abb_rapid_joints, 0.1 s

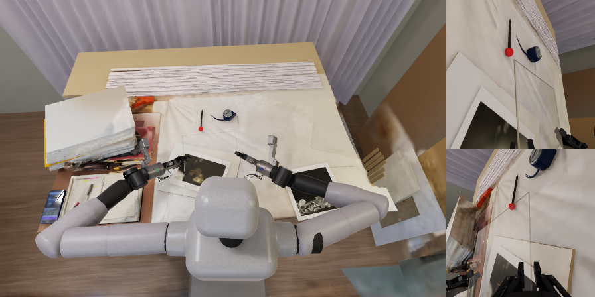R joints 73 68 -98 -128 137 -11 -16, 425 -42 79, 62 67 -41, 7 -57 -82, 13. L joints -37 97 61 -124 -146 18 -4, 394 200 83, 57 -68 -45, 6 -52 85, 16. Camera -149 19 1083, 52 1 -86, 1 -100 -1
T_ROB_R: MoveAbsJ [72.6,68.5,-97.7,-127.9,136.6,-10.6,-16.0], vmax, fine, tool0;
T_ROB_R: g_MoveTo 13.0;
T_ROB_L: MoveAbsJ [-37.1,97.5,60.7,-124.0,-146.1,18.2,-3.5], vmax, fine, tool0;
T_ROB_L: g_MoveTo 16.5;

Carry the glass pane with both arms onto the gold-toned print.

T_ROB_R: MoveAbsJ [72.3,66.2,-97.5,-127.4,136.7,-9.6,-15.8], vmax, fine, tool0;
T_ROB_R: g_MoveTo 9.2;
T_ROB_L: MoveAbsJ [-36.4,101.1,62.3,-125.8,-146.1,17.0,-6.0], vmax, fine, tool0;
T_ROB_L: g_MoveTo 9.6;
